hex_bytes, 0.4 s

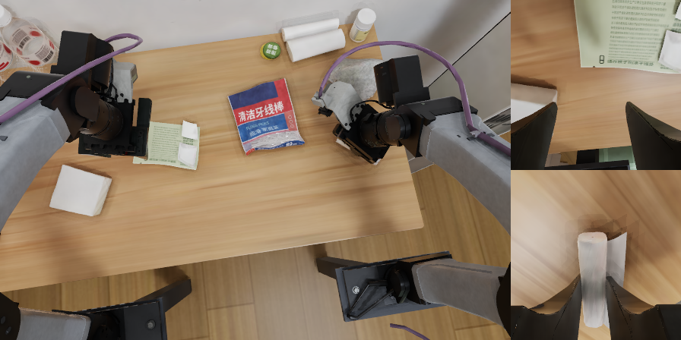R 208 680 196, -28 94 21, 55 -2 84, 21. L -242 627 172, 1 99 16, 100 0 -5, 67. Camera 707, 0 98 21, 100 0 0

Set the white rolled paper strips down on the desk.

8008048058077FA800FFF8008008008008008003E0
